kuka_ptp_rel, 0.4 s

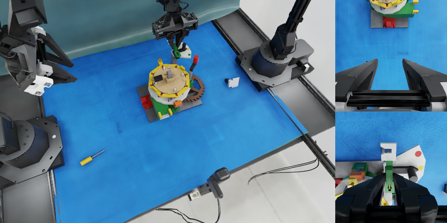R joints -24 10 9 1 71 68, 153 -108 141, -1 -2 -100, -3 -100 2, 9. L joints 4 -45 35 -1 64 6, 14 226 298, 3 -58 -82, -100 1 -5, 37. Camera -331 135 646, 42 -20 -89, -39 -92 2

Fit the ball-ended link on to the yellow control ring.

R: PTP_REL {A1 0.05, A2 -0.03, A3 0.35, A4 -0.07, A5 -0.45, A6 0.04}
R: GRIP(0.0)
L: GRIP(37.7)
